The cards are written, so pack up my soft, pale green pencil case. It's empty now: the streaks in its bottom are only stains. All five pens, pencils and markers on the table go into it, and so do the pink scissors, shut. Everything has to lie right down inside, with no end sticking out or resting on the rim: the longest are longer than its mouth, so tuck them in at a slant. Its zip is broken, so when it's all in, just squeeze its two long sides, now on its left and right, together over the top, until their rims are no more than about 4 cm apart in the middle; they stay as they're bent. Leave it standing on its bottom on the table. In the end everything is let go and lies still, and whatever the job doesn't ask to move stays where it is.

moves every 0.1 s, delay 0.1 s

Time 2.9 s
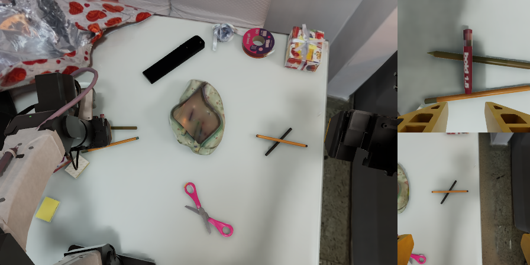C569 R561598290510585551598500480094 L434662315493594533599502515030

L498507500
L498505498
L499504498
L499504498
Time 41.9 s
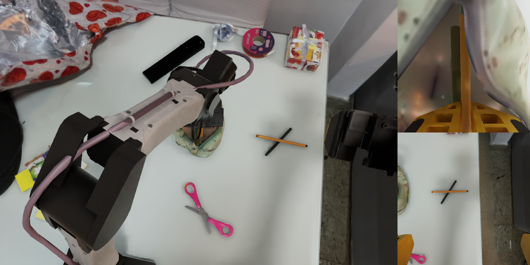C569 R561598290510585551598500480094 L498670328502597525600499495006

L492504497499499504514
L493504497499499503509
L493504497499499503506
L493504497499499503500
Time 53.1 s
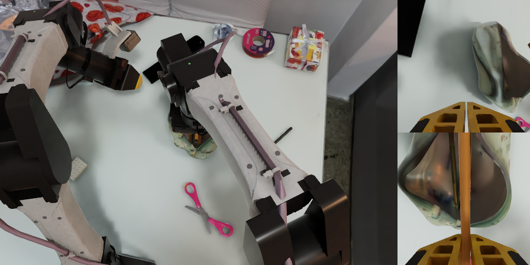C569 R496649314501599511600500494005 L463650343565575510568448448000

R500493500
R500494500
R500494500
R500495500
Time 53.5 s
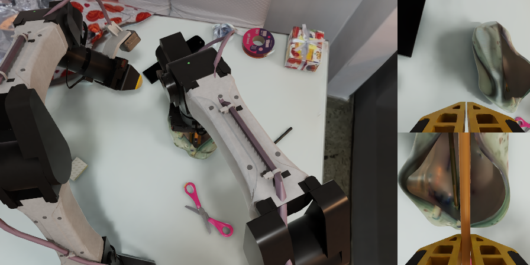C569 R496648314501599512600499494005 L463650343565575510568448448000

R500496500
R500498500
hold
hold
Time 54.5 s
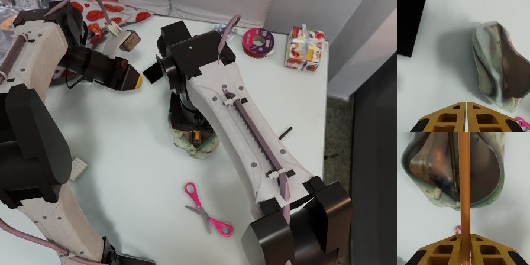C569 R497643310500600500600500492005 L463650343565575510568448448000

R491535505486500506496
R500541508491500502496
R508546508494500498496
R511541509499500498496
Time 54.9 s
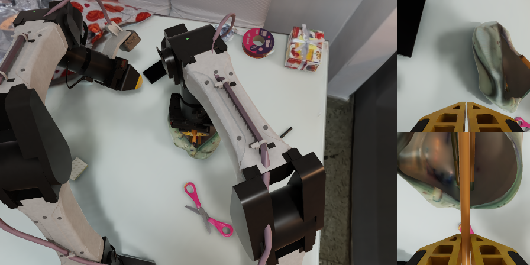C569 R495650312496599490600503492005 L463650343565575510568448448000

R514535507501499498496
R514532508503499497496
R513528510505500497496
R507524508507498496496
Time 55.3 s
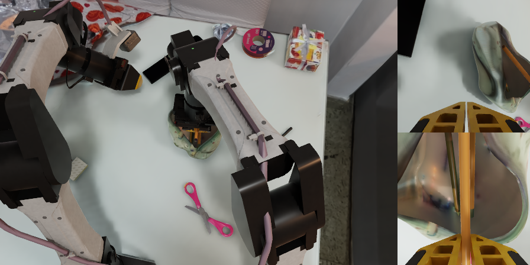C569 R496659317497600498600503492005 L463650343565575510568448448000

R502520507509497496496
R502514501506498497496
R504513500508497497496
R503515500510497497496
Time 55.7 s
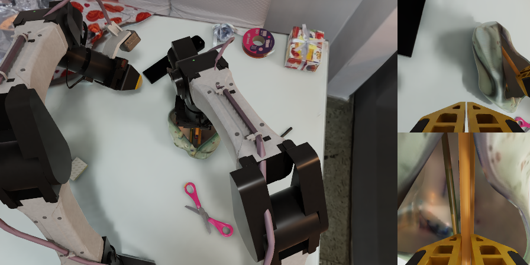C569 R496663322497599510600503493005 L463650343565575510568448448000

R504514498508497496496
R505515493505499496496
R505516492504500497496
R506517491504501497496
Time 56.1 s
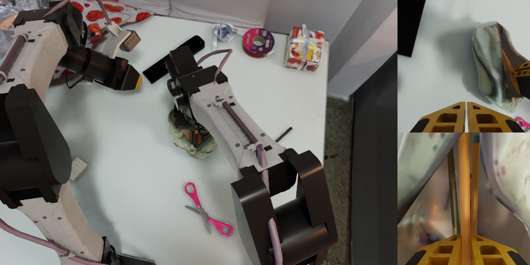C569 R496665323498598520600503495005 L463650343565575510568448448000

R505515491502501497496
R504514493499501497496
R503515495497501497496
R503514496497501498514
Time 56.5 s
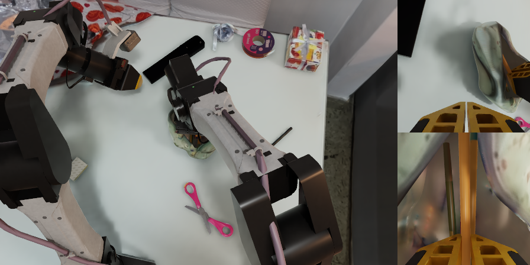C569 R496667323500597524600502495005 L463650343565575510568449448000

R502514496497500498509
R502514496497500498505
R502514496497500498500
R502514496497500498500
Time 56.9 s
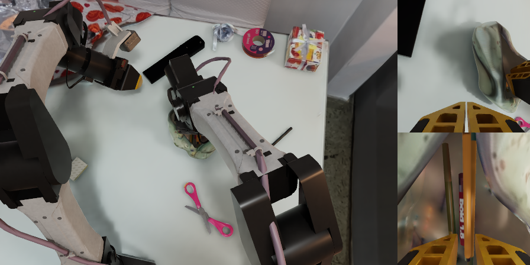C569 R496667323500597524600501494014 L463650343565575510568449448000

R502514496497500498500
R502514495497500498500
R502513495497500499500
R502511496
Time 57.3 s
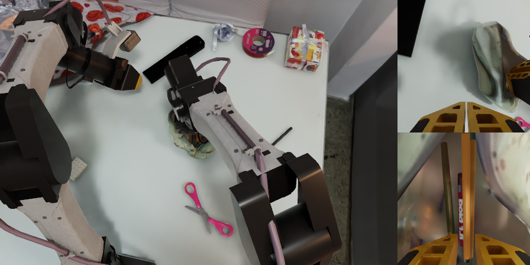C569 R497668323501597523600501494014 L463650343565575510568449448000

R502508496
R501505497
R501502498
hold
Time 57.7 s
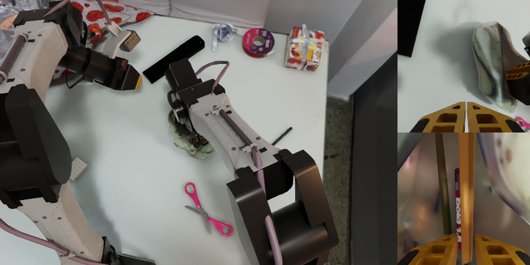C569 R497670322501598522600500494014 L463650343565575510568449448000

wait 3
R499497502
R499495503501501500500
R498481506502502501500
R497467508504502502500
R497450510502503504500
R498436512501503506500
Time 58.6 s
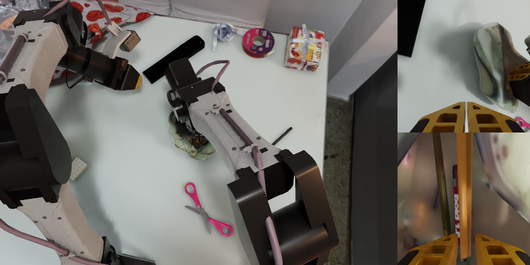C569 R498668320503598519600498493014 L463650343565575510568449448000

R509428510503507507500
R521429507505510506500
R548451499506518502512
R565468497510523499512
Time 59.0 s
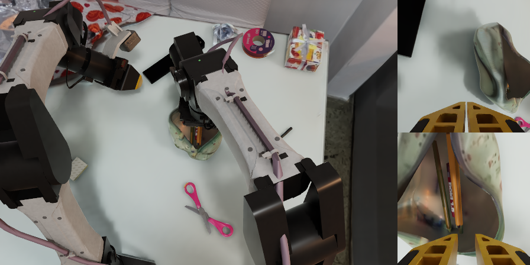C569 R504651320503599514599500485019 L463650343565575510568449448000

R577482488509526498514
R580490485507528497508
R574503485507528497507
R568514487508528497500
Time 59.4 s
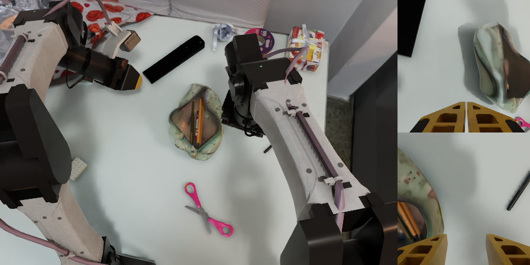C569 R526651317508598518592500460033 L463650343565575510568449448000

R556531486504526496500
R547542486501524496500
R531530492502518497500
R520518497502513498500
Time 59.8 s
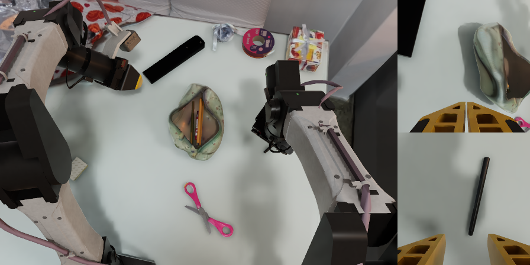C569 R544663313516597519578500437036 L463650343565575510568449448000

R511506500501508498500
R508500501501505498500
R507499501501503498500
R506498501501503498500
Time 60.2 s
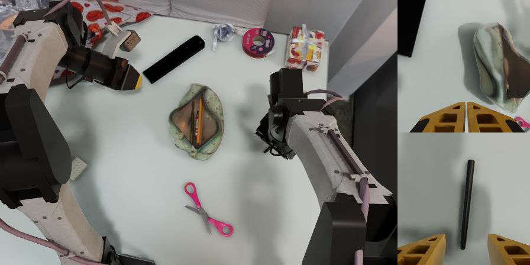C569 R546666312517597519573500432036 L463650343565575510568449448000

R506499500
R506499500
R505499500
R504499500
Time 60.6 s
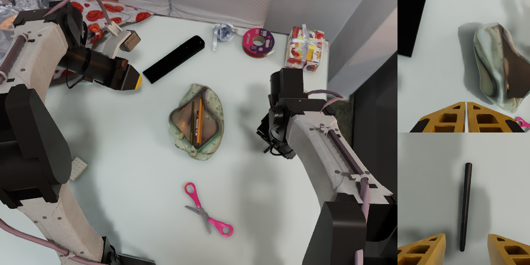C569 R547666312519596519572500431036 L463650343565575510568449448000

hold
hold
hold
hold
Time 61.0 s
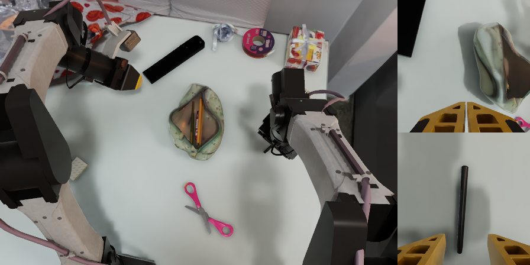C569 R548666312520596519572499430036 L463650343565575510568449448000

R498505511501503501500
R496510519503506501500
R495510523503507500500
R496506516503505500500
R497503510503503500500
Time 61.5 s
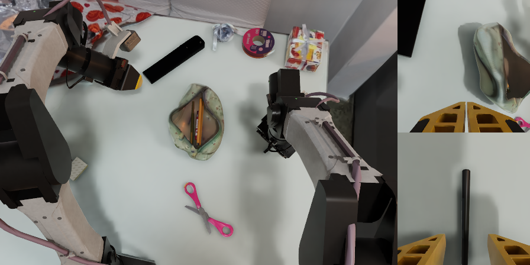C569 R548672314520596517567499426036 L463650343565575510568449448000

R496504505
R495507501500500500500
R495510497
R495510495
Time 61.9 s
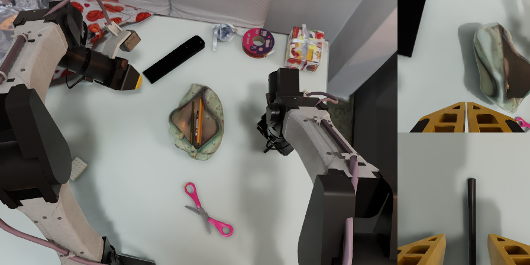C569 R548673316521596519565501424036 L463650343565575510568449448000

R497509496
R500507498498500500500
R502507498
R501505499
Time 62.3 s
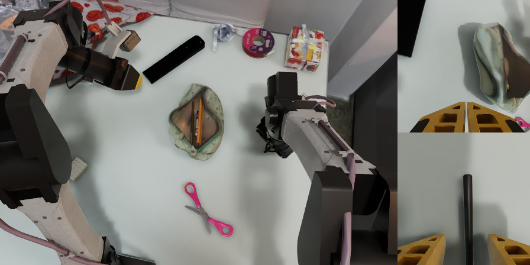C569 R548675315521596518565500424036 L463650343565575510568449448000

R499502500
R499502500
R500503500
R500503500
R499502500
R499502500
R500503500
R499503500500499500465
R499502500500499500465
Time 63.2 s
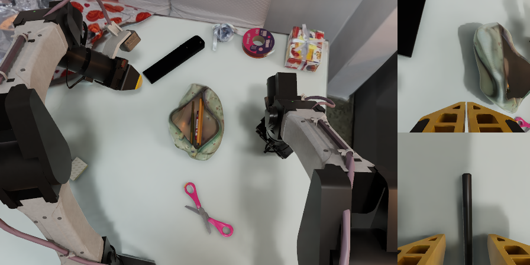C569 R548675315521596517565500424024 L463650343565575510568449448000

R499503499499499500489
R499502498
R499502498
R499502498
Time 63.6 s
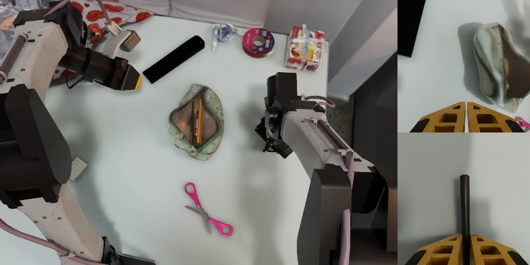C569 R548675316521596518565500424005 L463650343565575510568449448000

R499502499
R500502499
R500502499
R499502499
R500502499
R500502499
R500502499
R499502499
R500489504502500500496
R500477509504501500496
R492461510504496502496
R484445512505491503496
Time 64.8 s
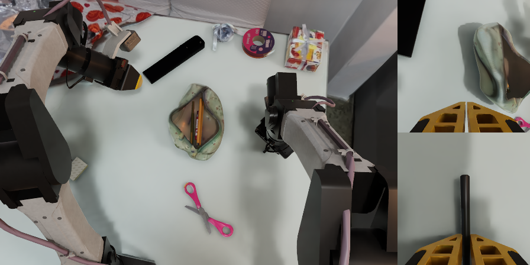C569 R548675314521597515566497424005 L463650343565575510568449448000

R477425516508483504496
R470410518510475505496
R454415518510470506496
R442427516509468506496
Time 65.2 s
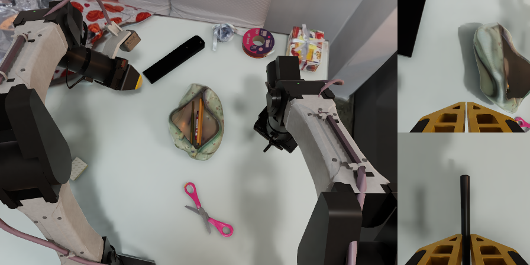C569 R543660313516598512577495436005 L463650343565575510568449448000

R429455510505469506496
R425474507502471506496
R423482504501474506496
R423485503500476506496
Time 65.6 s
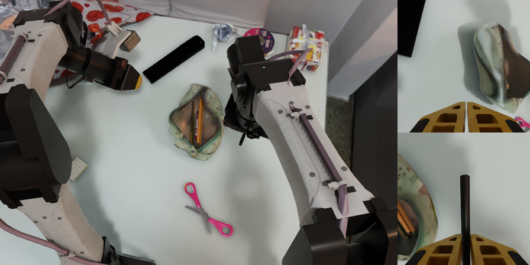C569 R522650314508599514593497465005 L463650343565575510568449448000

R428483503501478506496
R432481504502480506496
R453485506503487504496
R471490507503493503496
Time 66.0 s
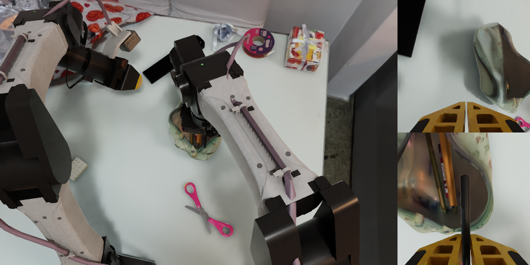C569 R500650313503599511599498488005 L463650343565575510568449448000

R487490506504498502496
R492487506504500503496
R492484506505500503496
R493484506505500503496
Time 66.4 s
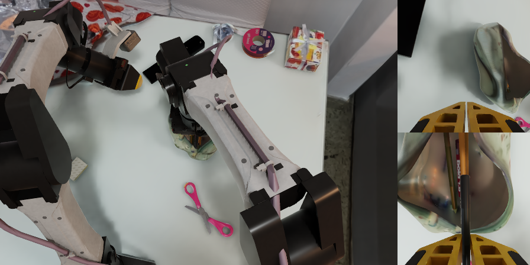C569 R497652314504599509600497492005 L463650343565575510568449448000

R492484506505500503496
R493484505505500503496
R494485504504500503496
R496488502503500502496
R497490502502500502496
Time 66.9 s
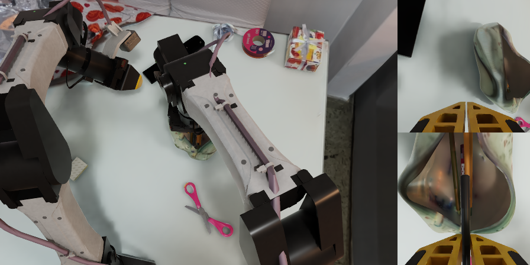C569 R495650315502599512600498492005 L463650343565575510568449448000

R498492500
R499494500
R499495499
R499495499
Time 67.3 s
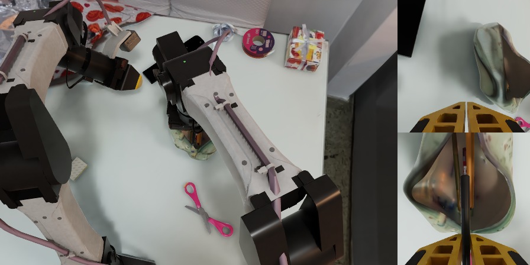C569 R495649315502599513600499492005 L463650343565575510568449448000

R499496500
R499497500
hold
hold
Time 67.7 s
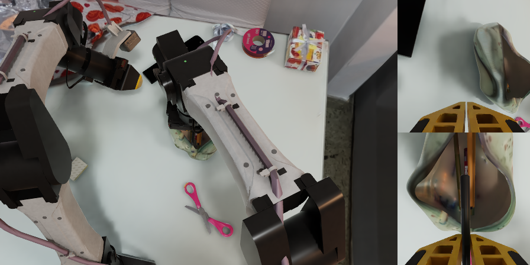C569 R495648315501599513600500492005 L463650343565575510568449448000

hold
R505512504497501500496
R510523508493503500496
R509534512492502501496
R507545516491502501496
R510552510492500497496
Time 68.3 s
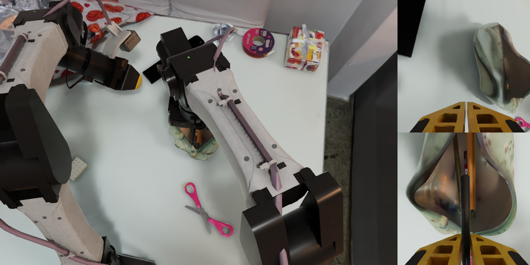C569 R495650317499599511599502490005 L463650343565575510568449448000

R511547506494499496496
R514542500495499494496
R515538495493499494496
R510534497498498495496
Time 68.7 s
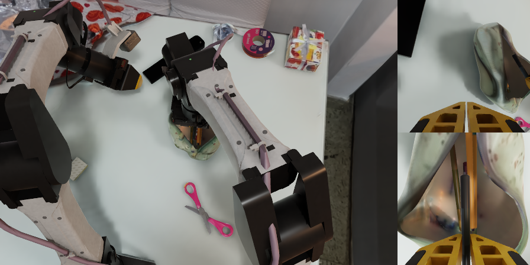C569 R496658320499599510599502490005 L463650343565575510568449448000

R504529500504497495496
R506528498505499495496
R509522496505500495496
R508516496506501495496
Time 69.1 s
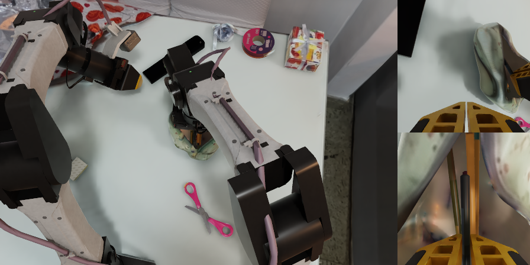C569 R496665322500599517600502491005 L463650343565575510568449448000

R508512497505501495496
R506512495500500496496
R504514495497499497496
R503514495496498498496
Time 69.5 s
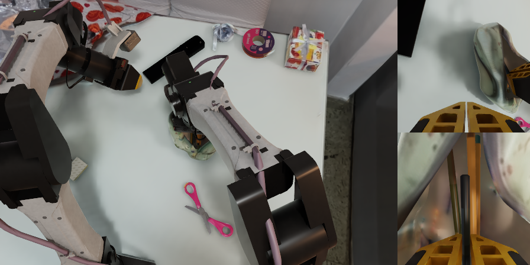C569 R495666323500598521600502491005 L463650343565575510568449448000

R503514495496498498514
R503514495496498498509
R503514495496498498505
R503514495496498498500
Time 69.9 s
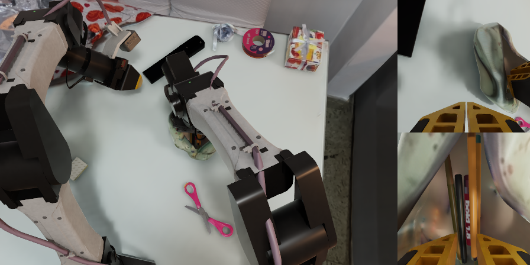C569 R495666323500598521600502491015 L463650343565575510568449448000

R503514495496499498500
R503514495496499498500
R503512496497500498500
R503508496
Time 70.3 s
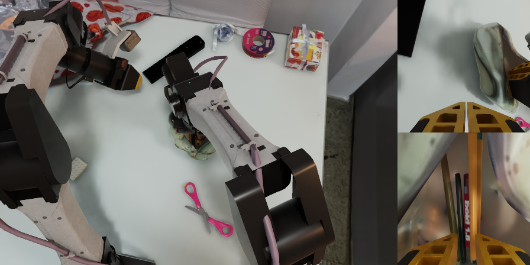C569 R495668322501598520600501492014 L463650343565575510568449448000

R502504497
R502503498
R501502499
R501502499
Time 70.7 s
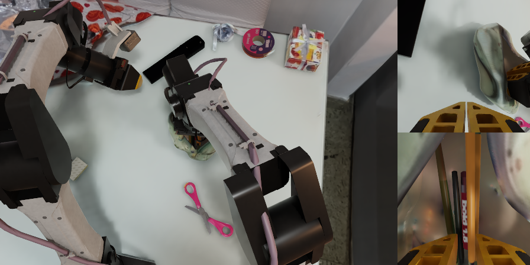C569 R496669322501598519600500493014 L463650343565575510568449448000

hold
hold
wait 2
R505494502504501499500
R509489502507501497500
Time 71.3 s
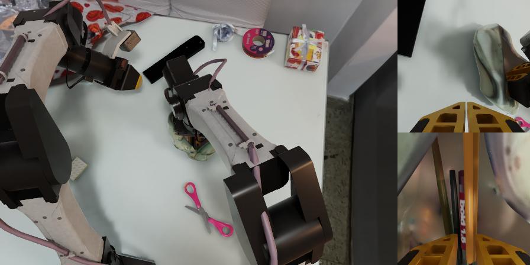C569 R496670321502598518600500493014 L463650343565575510568449448000

R512473507508502498500
R512453513509503500500
R505436512504502502500
R497426513501501505500
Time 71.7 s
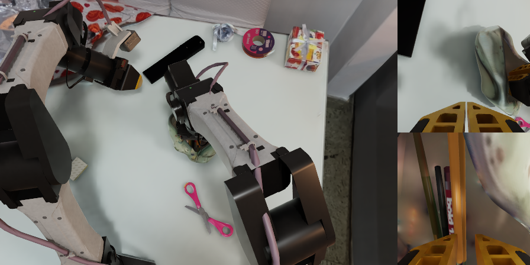C569 R499669319506599515600495492014 L463650343565575510568449448000

R494429499505505505514
R494441481507510504514
R497459464506516504526
R495470459508519504520
